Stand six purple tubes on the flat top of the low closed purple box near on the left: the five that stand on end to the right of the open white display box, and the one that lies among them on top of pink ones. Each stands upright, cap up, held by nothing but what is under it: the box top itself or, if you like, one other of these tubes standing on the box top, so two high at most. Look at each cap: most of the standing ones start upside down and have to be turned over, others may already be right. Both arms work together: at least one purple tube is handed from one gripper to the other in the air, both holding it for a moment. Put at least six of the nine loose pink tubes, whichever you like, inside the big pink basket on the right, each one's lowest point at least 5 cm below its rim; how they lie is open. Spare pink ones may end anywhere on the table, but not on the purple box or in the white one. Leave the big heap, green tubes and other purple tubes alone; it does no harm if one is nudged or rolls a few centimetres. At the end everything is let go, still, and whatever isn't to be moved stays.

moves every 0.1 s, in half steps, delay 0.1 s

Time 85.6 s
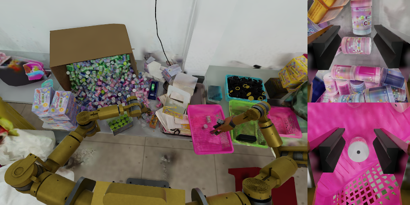C561 R610783354482597515561500579036e668715293 L493801387519596518414525456042e415709340

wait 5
R500486500 L500510500498498499500
R500472500 L500520500498496499500
R496448502 L500528500499496502500
R495432504 L500532500499496502500
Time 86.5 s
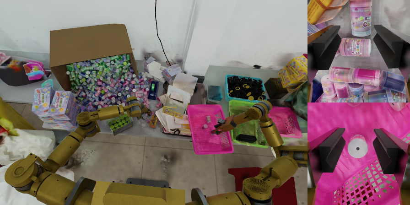C561 R611778353483597514561500579036e667713295 L493804388519597518415525454042e415711339

R459434513504502505511 L502528497
R427442517509502509511 L500524497
R395454521512500511508 L501512498500500500460
R376460523512502514500 L501504498500500500460
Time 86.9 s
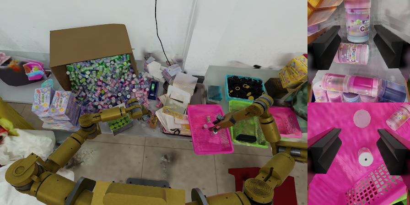C561 R598766356478596519563499577046e660713302 L493809388518597518415525453030e417713338

R367466521513502516500 L500500500500500500470
R365468522515502518500 L500500500500500500473
R366470520515502518500 L500500500500500500474
R366468520516502516500 L500500500500500500474
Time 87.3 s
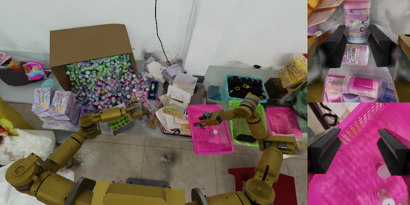C561 R571759361467590530567500574046e647717311 L493809388518597518415525453027e417713338

R364468516516502516500
R363468514515500518500e426510531
R377472508511500515500e433504526
R395476507509500511500
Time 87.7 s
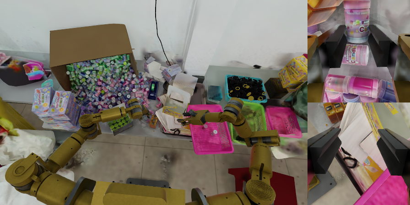C561 R545753365459582539569500572046e634720318 L493809388518597518415525453027e417713338

R424484503507500507500
R452492498504500505500
R477496498
R491498499
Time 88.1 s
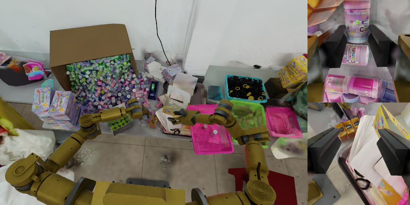C561 R534751366456579542569500572046e626721320 L493809388518597518415525453027e417713338

hold
hold
hold
R490496500505496493500 L500486500
R480490498508492489500 L500470500
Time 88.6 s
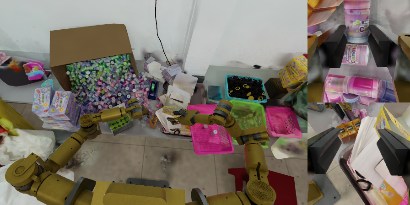C561 R533751366457579543569498573046e622719321 L493809387518597518415524453027e416712338

R446476494519482477500 L500442500498500496490
R423470492530474465500 L500418503497500493490
R398454472539466459500 L496394492486496468490
R391446457546460456500e359406516 L493380475473492444490
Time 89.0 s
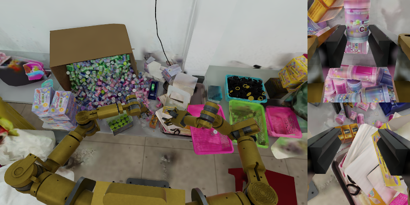C561 R521746364469579552553469579046e604710325 L494794384528595512417530452027e405710342

R390442447547458457500e365406500 L478382475471484433490
R400442447548462460500 L481392467475478428490
R421468466535472471500 L484402464483476427490
R442492488527478480500 L488408462490474427490
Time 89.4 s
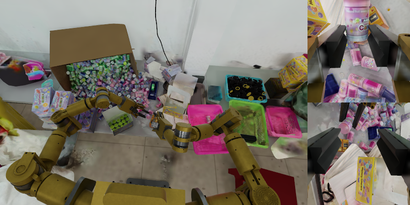C561 R501737356474568568519434573046e582696325 L495768377572569504449557436027e371721341

R470510508512490489500 L489424463496476436490
R484518516 L491442464499480446490
R496514512 L496468470498488464490
R500506503e508490503 L497490480497494483490
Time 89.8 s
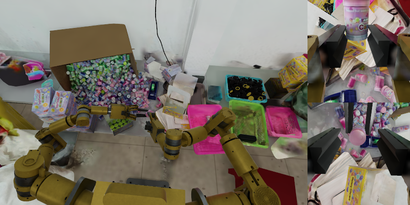C561 R497739358474566571513430570046e577695324 L495752370593535515485571431026e351738326

Re508488503 L499494492499498494490
R500496503 L501500496e504512491
Le505510493
hold
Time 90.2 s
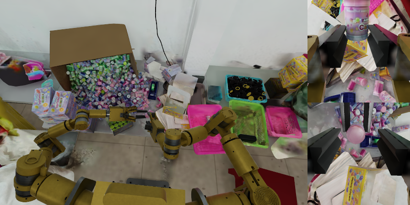C561 R497739358475565571513429570046e577694324 L495751369593532516487570430026e349741323

hold
hold
R503512507
R502524514
R499534522
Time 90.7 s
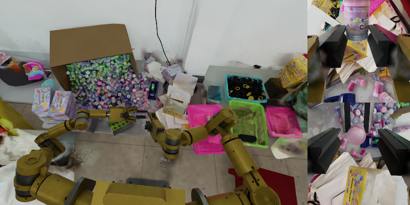C561 R497741359474565571513429570046e578695324 L495751369593532516487570430026e349742322

R498538528
R497532525
R496522519
R499510509499500502460
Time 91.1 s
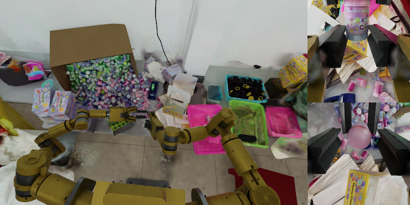C561 R496747364474566571513429570046e580698325 L495751369593532516487570430026e349742322

R502504501499498502460
R502502501500500500465
R500502500500500500476
R498500499500500500477
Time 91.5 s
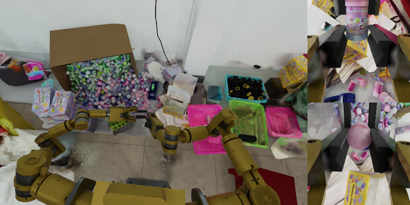C561 R496748365474566571513430570024e581699325 L494751369593532516488570430026e349742322

R500500500500500500477
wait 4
L498498499500500500522
L500498500498500499522
L500500500498500499520
hold
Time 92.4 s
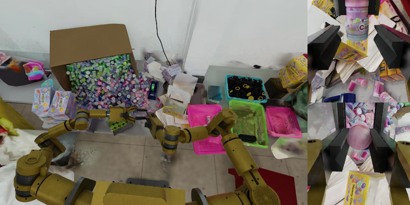C561 R496748365474565571513430570023e581699325 L494751369593532516487571430046e349742322

hold
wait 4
R504492491 L485496497
R508482481 L471490496
R523476475494504498490 L454488502500498500500
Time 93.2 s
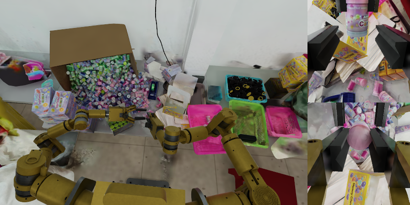C561 R498747363474566571512429570023e582698325 L492750369594532516488570430046e347741321

R538476470486506495490 L447488506497494500500
R571488476479510495490 L465510536485484504500
R602500487472512495490 L488528565474474506500
R621510495470514494490 L510542573468468507500
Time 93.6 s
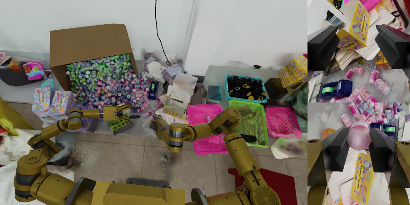C561 R512745357481577561514441580023e587695326 L484752376591536523495561421046e345740321

R630512499472518495490 L521550571464466509500
R633512496472518495490 L525556554460466511495
R634514494472516495490 L524554542458464514495
R634512494471516496490 L523564526455462519500
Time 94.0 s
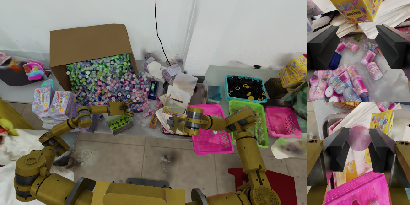C561 R539748355491589544521458589022e604695328 L486766389578553533516534407042e360742327

R636512491472518498490 L522570518453458525500
R636512488473518500490 L518582515453458533500
R631514485474516502490e622496473 L520588514454460534500
R633520481477514505490e635502458 L520588514466468527500
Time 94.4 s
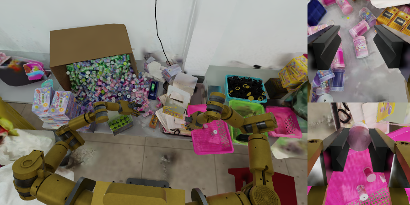C561 R565751351494597525530478593022e627696324 L487786394551581530543506410042e381737334

R635524482480514508490 L519584511478478521500
R622552483484512513490 L511566505489490512500
R608574483486508517490 L509538501
R584596486488506514490 L501520498
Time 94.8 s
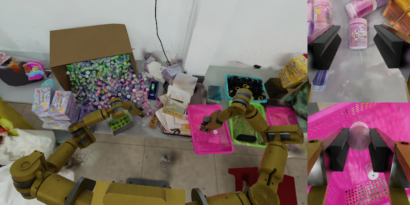C561 R588760347485598514535492593022e652700312 L490799395541587526552501414042e395733336

R559606493490506510490 L500508497
R533594491493502507490
R520576492495502504490
R509554494
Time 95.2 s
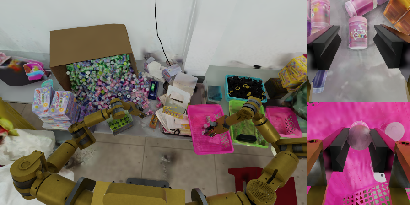C561 R594778347478597510536498593023e665707299 L490800395541588526552501414042e395734335

R505538493
R501518498499500502514
R501506498499500502513
R501502498500500500511
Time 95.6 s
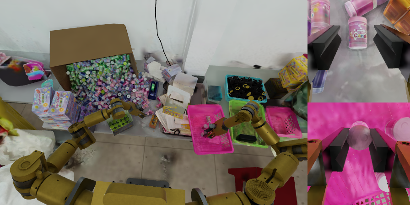C561 R595783347478597510537499593032e666708297 L490800395541588526552501414042e395734335

hold
hold
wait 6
R500486500 L500512500
R500470500 L500524500
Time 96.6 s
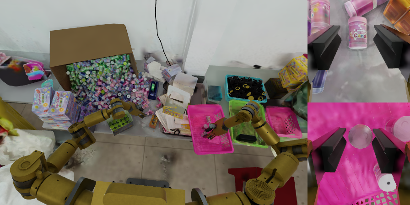C561 R596782346479597509536499593033e666708297 L490801395541587526551501414042e395734335

R498444503502502501500 L500536497498498499500
R495426504 L500542497
R461420514505508511514 L498538496
R426422521509516519514 L498528496
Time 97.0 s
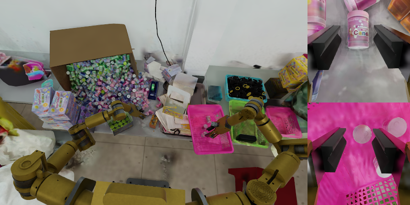C561 R593769346476596511540500592038e664705301 L490808395541587526552500415042e395736334

R400436527511518520509 L500516497500500500460
R383448535512518521500 L500506497500500500460
R371460537512518521500 L498502499500500500470
R371468537513518519500 L498502499499500502474
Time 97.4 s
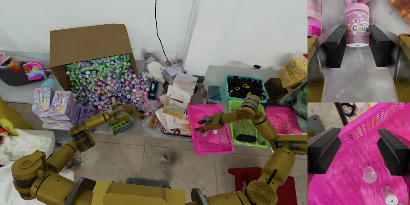C561 R570758353464591523555500584046e656705308 L490810395541587526552501415026e395738333

R369472537513514519500 L498502499499500502474
R369476540513514516500 L499500502500500500474
R384482536512514514500
R390482528511510512500
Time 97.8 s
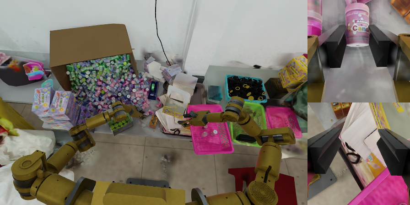C561 R545753363458583538566500575046e643709317 L490810395541587526552501415026e396737333

R424488517506506509500
R453490508505504506500e475496512
R480496503e495492504
R494498501
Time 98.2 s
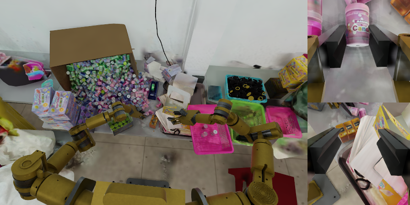C561 R534751366456579542569500572046e634710320 L490810395541587526552501415026e396737333

hold
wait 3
R494500501494506505500 L500484500
R488502504488510511500 L500468500
R470506508475522524500 L502440501502502497490
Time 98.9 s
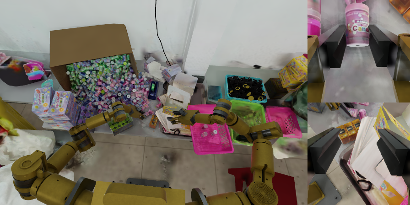C561 R533751367455579541572505570046e633712320 L489808394540588525551501414026e394737333

R457510509465534536500 L505418503507502493490
R444516507461538548500 L518408498523508477490
R435518508461540556500 L530408489538514463490
R436530511463534552500 L521422456544514455490
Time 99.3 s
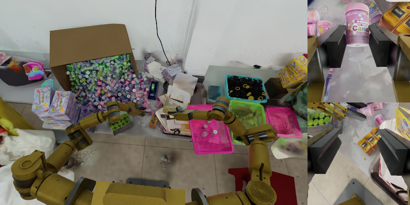C561 R520752369438570536578548541046e632722317 L495788394556575536546508412026e385742329

R435536513468528549500 L518424432547514450490
R453538511483516527500 L508442413540512457490
R469538505493504507500e484524491 L501454408530508465490
R482516502e492502501 L502476431515504479490
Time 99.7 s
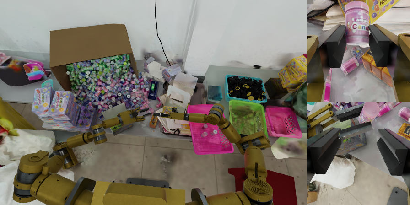C561 R510758372428560535568569523046e632734311 L499769380579537549543523413026e368758310

R494504501 L500492456506502487490
L502496480503502495490
L499506492
hold
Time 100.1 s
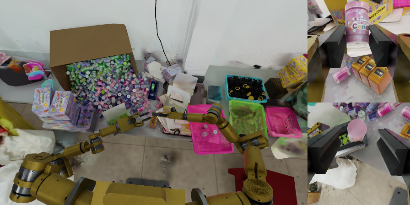C561 R510759372428560535568569523046e630734311 L499768375581531549544523413026e364763300

hold
hold
R489504502
R479510505
R470516508501500498500
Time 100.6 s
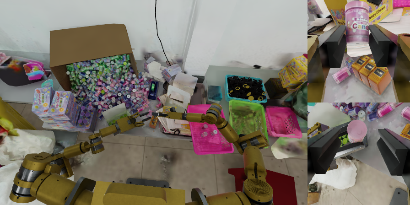C561 R508760373428560535569569523046e628735311 L499768374581531549544523413026e364763300

R465522512
R470518508
R479514505
R489508502500498500460
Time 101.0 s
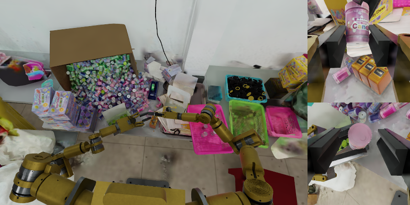C561 R502763376428560536569568523046e624736312 L499768374581531549544523413026e364763300

R496502499500500500460
R500500500500500500465
R500500500500500500474
R500500500500500500474
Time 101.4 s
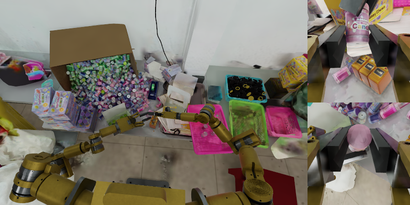C561 R502764376429560536569568523026e623736312 L499768375581531549544523413026e364763300

R500500500500500500475
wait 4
L500498500500500500522
L500498500500500500522
L502500501500500500520
L502500501500500500505
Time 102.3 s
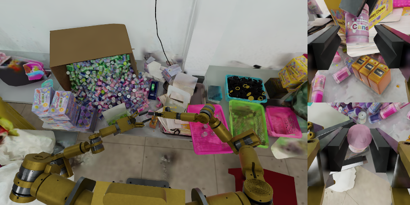C561 R502764376429560536569568523026e623736312 L499768374581531549544523413046e364763300

hold
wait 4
R512490494 L487496494
R522482489 L478492487
R560474481503492495490 L465490480
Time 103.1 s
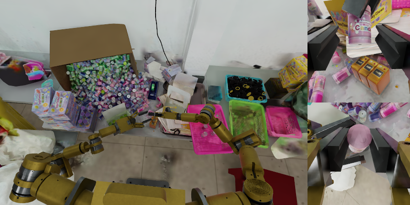C561 R503763374429560535569568524026e627735312 L498766373582531549543523413046e363763299

R590470473507484490490 L457488477
R622476476512476484490 L474502502500500500508
R639484476515470479490 L496514527499500502508
R648486477515470476490 L524530553498502516505
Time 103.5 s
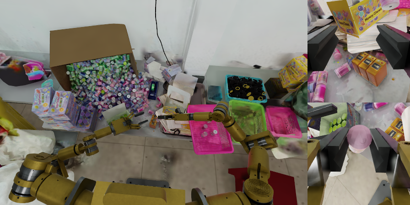C561 R525758366429566526569558542026e642727309 L493767372582532548543522413053e360761302

R646486473515468476490 L548536571502506528500
R642486473515468476490 L553526574505512538492
R643486471516466474490 L552524569504518547492
R638490468516464474490 L536512560507522546494
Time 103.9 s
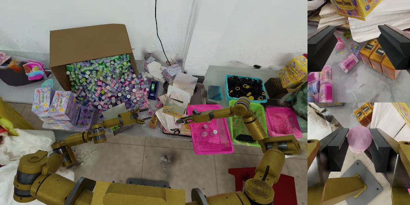C561 R554755358437576514563539567026e657715304 L502778385573555541528532409046e371748322

R639494463515464472490 L524502553508526547500
R635506458515462469490 L508504547508530547500e574368586
R633516454515458469490 L504502547510534549500e583370566
R624536453515458469490 L495508548511532547500
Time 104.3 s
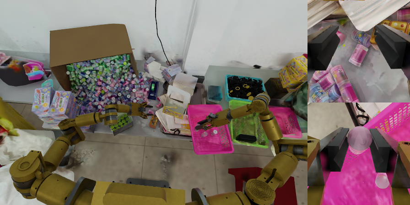C561 R583757348452588506544518588026e666707298 L503784393556578529492540409045e388725340

R619554449513458468490 L497512542510530541500
R598578452511462471490e531496456 L496524534508528537500
R579594458508466474490 L495532531507524535500
R552590468505476482490 L499538519504516525500
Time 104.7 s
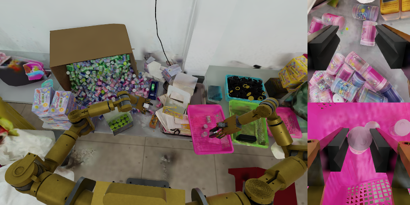C561 R603771339470595503517502598026e673704290 L500791401537590524460538416045e406711342

R529578479504486488490 L504540508503512517500
R515556486501492491490 L504540501501506508500
R506538492499494494490 L504534498
R500520497498496499514 L502522497
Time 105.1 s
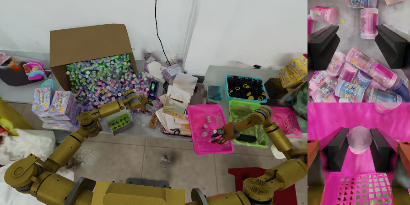C561 R607783336476597503510499600026e675706286 L501798402531592524454536419045e418709339

R498506499500500500512 L500508497
R500500500500500500511
hold
hold
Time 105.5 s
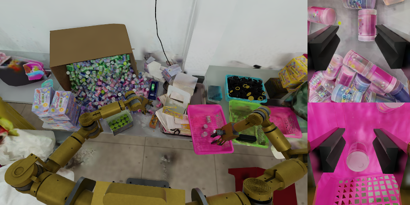C561 R607784336476597503509500600036e674706287 L501799402531592524453536419045e418710338

hold
hold
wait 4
R500486500 L500512500502502501500
R500472500 L500522500
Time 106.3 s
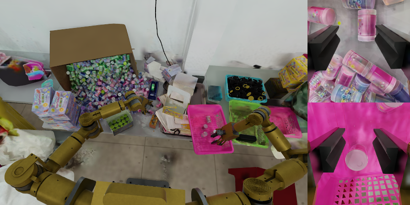C561 R607784336477597502509500600036e674706287 L501800402531592524453536419045e419710338

R498448503500502503500 L500534497
R494430505500504503500 L500538497
R462428520500516510512 L500534497
R426434529499526519512 L500528497
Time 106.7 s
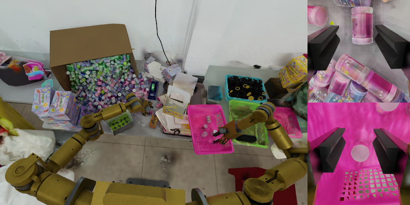C561 R604772337474596503516502599039e672705290 L501806402531592524453537420045e420713336

R399444536497532522508 L502514497500502500460
R384452540497536525500 L501504498500502500460
R373456545500536524500 L500500500500500500467
R376462544499536522500 L500500500500500500474
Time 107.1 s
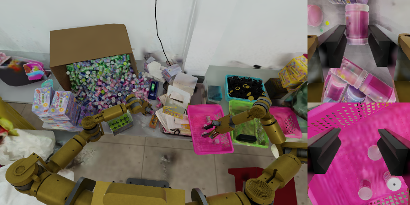C561 R582761345459591510542509590046e665708299 L501808402531592524452537420026e420714335

R373464548506532519500 L501500498500500500474
R372468549511530515500 L501500498500500500474
R372470549515524510500
R372472549518516505500
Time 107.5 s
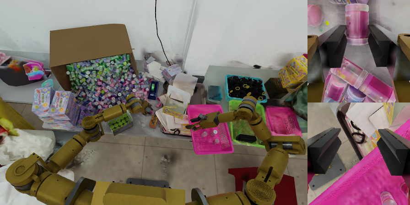C561 R557755357454585527563509577046e651712310 L501808402531592524452537420026e420714335

R380476542519510504500
R390480535518506503500
R423488522513504502500
R451492510512502501500e467492516 Le498490506
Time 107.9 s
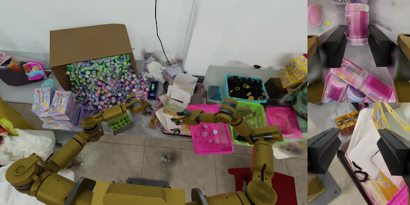C561 R536751365455580541569501573046e635714319 L501808402531592524452537420026e421714336

R479498505e491488506 Le498490506
R500500500500500500500 L500500500
R500500500500500500500 L500500500500500500490
L506496499
